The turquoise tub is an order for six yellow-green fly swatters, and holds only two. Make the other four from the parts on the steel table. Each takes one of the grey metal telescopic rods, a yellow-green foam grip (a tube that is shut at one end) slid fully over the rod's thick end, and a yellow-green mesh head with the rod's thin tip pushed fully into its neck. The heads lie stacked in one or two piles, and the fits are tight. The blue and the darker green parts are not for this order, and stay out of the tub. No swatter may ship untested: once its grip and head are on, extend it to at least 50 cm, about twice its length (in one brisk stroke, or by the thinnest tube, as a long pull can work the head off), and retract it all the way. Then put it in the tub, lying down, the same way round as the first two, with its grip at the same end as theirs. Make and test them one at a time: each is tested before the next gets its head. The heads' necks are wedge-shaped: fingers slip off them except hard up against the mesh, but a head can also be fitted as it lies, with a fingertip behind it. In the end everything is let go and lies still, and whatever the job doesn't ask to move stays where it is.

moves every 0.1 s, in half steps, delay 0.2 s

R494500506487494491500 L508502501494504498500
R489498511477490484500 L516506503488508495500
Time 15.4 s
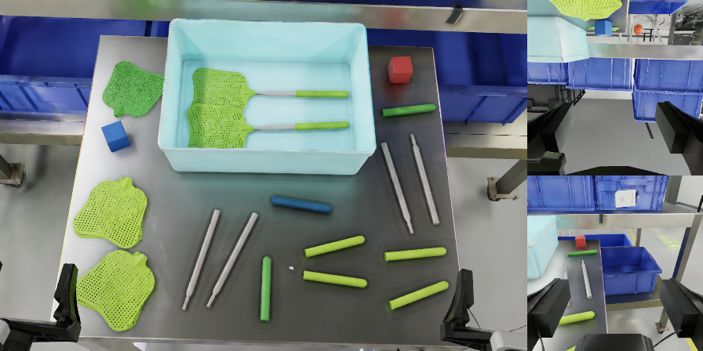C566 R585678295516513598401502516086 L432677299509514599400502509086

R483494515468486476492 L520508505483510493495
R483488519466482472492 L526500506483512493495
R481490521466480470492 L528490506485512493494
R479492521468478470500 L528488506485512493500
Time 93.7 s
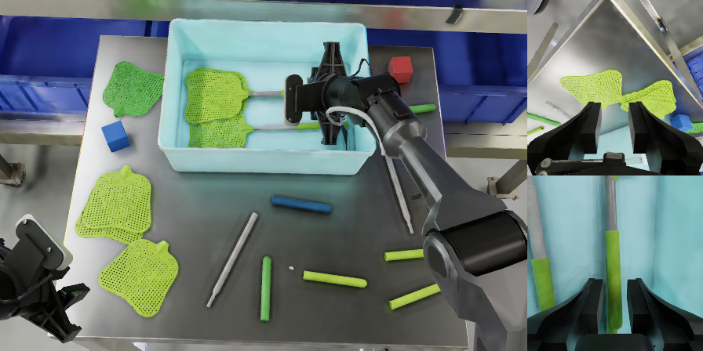C566 R528705382477580555500557418022 L442692295533588534429499570028

hold
hold
hold
R502470500
R502442498
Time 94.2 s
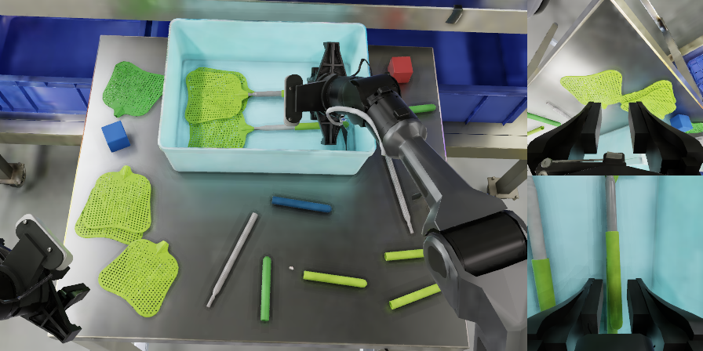C566 R528705382477580555500557418022 L442692295533588534429499570028

R502416496
R504398494
R504392494
R503420492
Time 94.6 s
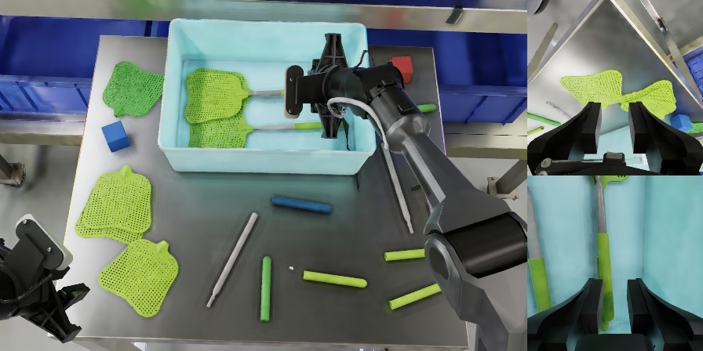C566 R527698382477580555499556417022 L442692295533588534429499570028

R507426485
R509422481
R510408477
R509426481
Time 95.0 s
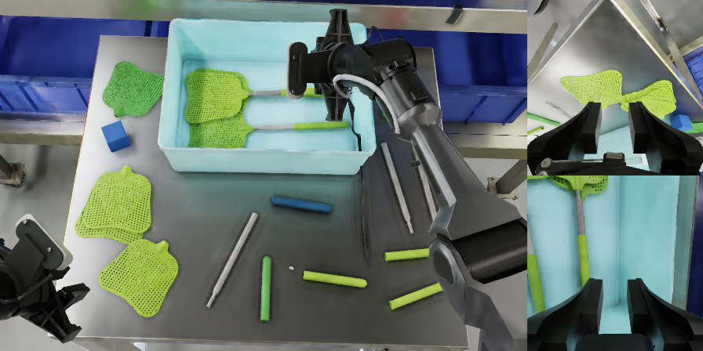C566 R527685382477580555499557418022 L442692295533588534429499570028

R519450457
R528474434
R535482417
R524482446
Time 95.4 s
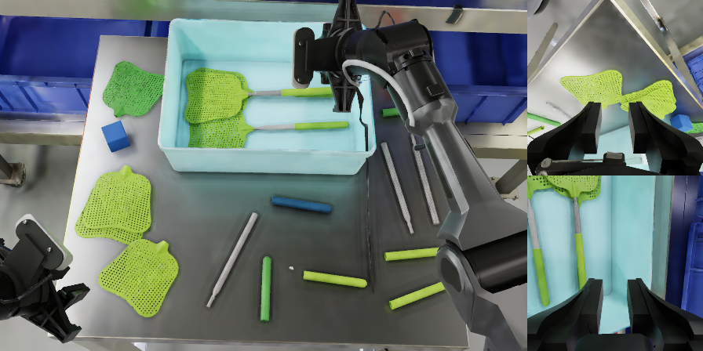C566 R529675377477580555499556417022 L442692295533588534429499570028

R525488448502500498500
R528498440
R533506426
R526504446
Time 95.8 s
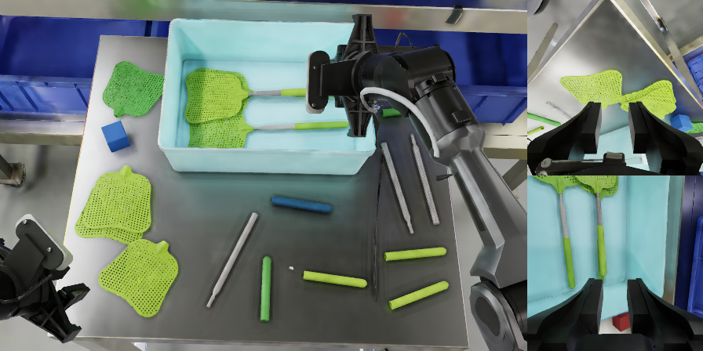C566 R533673366477581555499556417022 L442692295533588534429499570028

R527506448 L512498505490496499500
R532512440500498498500 L525498510480494499500
R537516427 L533494518476492500500
R529516448 L523494514482492501500
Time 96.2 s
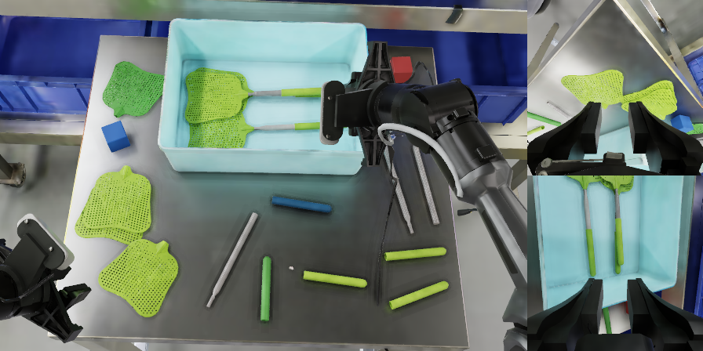C566 R537672355477580555499556417022 L443692295533589532428501570028

R531524452494498496500 L531496516482492505500
R537536447488498497500 L543496519481490509500
R544546437484498495500 L556496522477488510500
R533540452486498495500 L539494519485490509500
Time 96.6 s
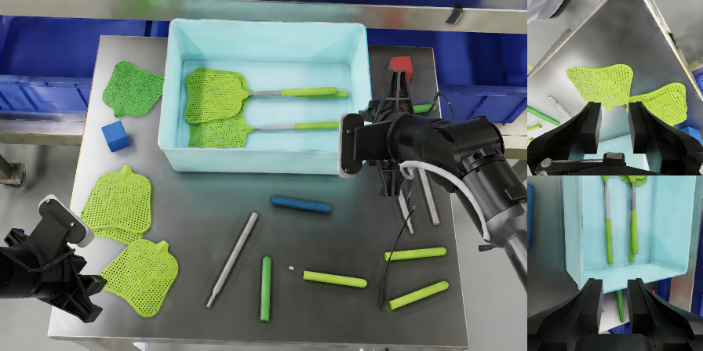C566 R542672345478580555500556417022 L448692298531593522425510566028

R537552455482498493500 L547496517489488511500
R543564455475498492500 L559498514491488515500
R553578446467498490500 L573500515489486517500
R539566455471496492500 L551496513495490512500
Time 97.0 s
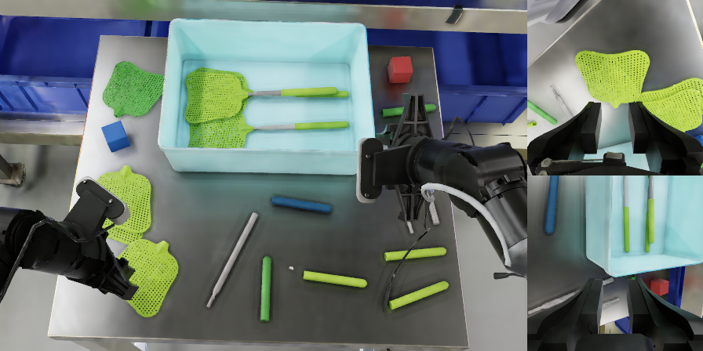C566 R548675337479583552501554416022 L457693301526596513421513560028

R539568453470496494500 L553496508499490512500
R541574449466494494500 L558496504501490514500
R548584441460494495500 L572498503503488516500
R535572450464494496500 L548494505505490512500
